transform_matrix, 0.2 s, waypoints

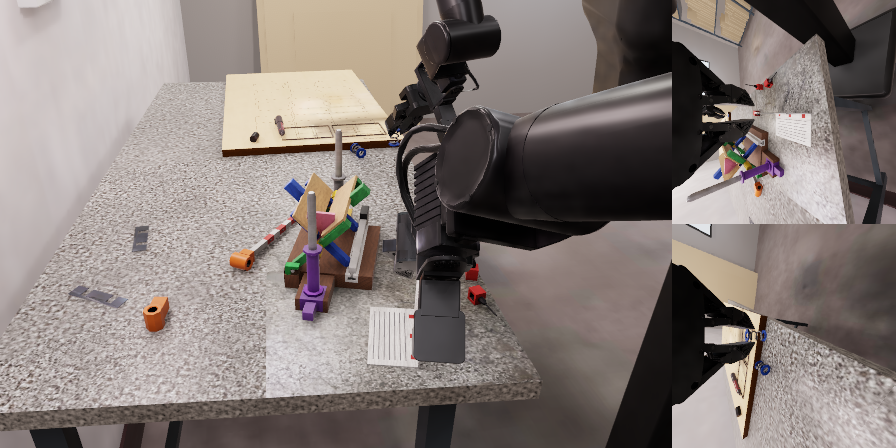R 329 -503 66, 43 -57 -71, 80 60 0, 25. L 240 144 102, 6 -71 -71, 100 9 0, 25. Camera 242 755 499, 16 -86 -48, -98 -18 0
right matrix: -0.424 0.800 0.425 0.329 0.565 0.600 -0.566 -0.503 -0.708 0.001 -0.706 0.066; gripper: 0.025
left matrix: -0.069 0.996 0.064 0.240 0.702 0.094 -0.706 0.144 -0.709 -0.004 -0.705 0.102; gripper: 0.025

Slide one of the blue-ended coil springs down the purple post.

right matrix: -0.544 0.642 0.540 0.334 0.456 0.766 -0.453 -0.445 -0.705 0.000 -0.709 0.096; gripper: 0.000
left matrix: -0.069 0.996 0.063 0.240 0.703 0.094 -0.705 0.144 -0.708 -0.005 -0.706 0.102; gripper: 0.026
